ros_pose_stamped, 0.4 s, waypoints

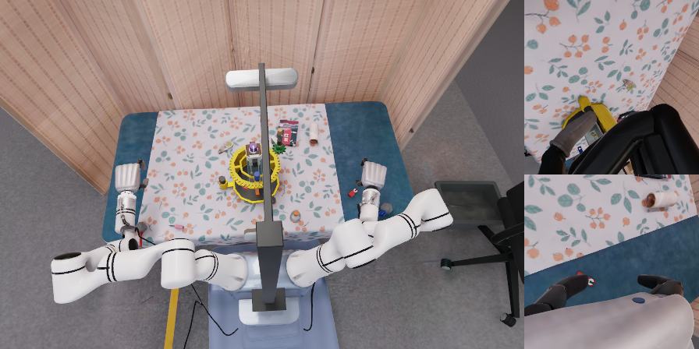R 357 -392 205, 51 23 -83, 84 -35 42, 57, tips -10 90 130, -21 136 151, -26 82 95, -39 82 75, -57 86 66. L 382 439 259, 50 -44 -75, 86 10 51, 33, tips 16 92 117, 38 127 140, 39 81 90, 54 82 79, 65 87 60. Camera -183 14 1245, 48 -2 -88, -6 -100 -2
right_pose: {position: {x: 0.3570, y: -0.3924, z: 0.2046}, orientation: {x: 0.771, y: 0.565, z: 0.286, w: 0.061}}
right_gripper: {position: 0.0574}
right_thumb: {thumb_x: -0.0104, thumb_y: 0.0895, thumb_z: 0.1304}
right_index: {index_x: -0.0211, index_y: 0.1356, index_z: 0.1506}
right_middle: {middle_x: -0.0265, middle_y: 0.0821, middle_z: 0.0948}
right_ring: {ring_x: -0.0394, ring_y: 0.0823, ring_z: 0.0753}
right_little: {little_x: -0.0565, little_y: 0.0863, little_z: 0.0663}
left_pose: {position: {x: 0.3821, y: 0.4388, z: 0.2589}, orientation: {x: 0.669, y: 0.654, z: 0.025, w: 0.353}}
left_gripper: {position: 0.0327}
left_thumb: {thumb_x: 0.0163, thumb_y: 0.0923, thumb_z: 0.1173}
left_index: {index_x: 0.0376, index_y: 0.1273, index_z: 0.1404}
left_middle: {middle_x: 0.0389, middle_y: 0.0814, middle_z: 0.0899}
left_ring: {ring_x: 0.0542, ring_y: 0.0822, ring_z: 0.0786}
left_little: {little_x: 0.0651, little_y: 0.0871, little_z: 0.0603}

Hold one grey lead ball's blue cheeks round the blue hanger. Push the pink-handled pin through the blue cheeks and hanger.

right_pose: {position: {x: 0.3418, y: -0.4470, z: 0.1925}, orientation: {x: 0.839, y: 0.445, z: 0.312, w: 0.016}}
right_gripper: {position: 0.0643}
right_thumb: {thumb_x: -0.0103, thumb_y: 0.0901, thumb_z: 0.1298}
right_index: {index_x: -0.0212, index_y: 0.1347, index_z: 0.1505}
left_pose: {position: {x: 0.3821, y: 0.4390, z: 0.2590}, orientation: {x: 0.669, y: 0.654, z: 0.025, w: 0.353}}
left_gripper: {position: 0.0364}
left_thumb: {thumb_x: 0.0157, thumb_y: 0.0933, thumb_z: 0.1156}
left_ring: {ring_x: 0.0542, ring_y: 0.0822, ring_z: 0.0785}
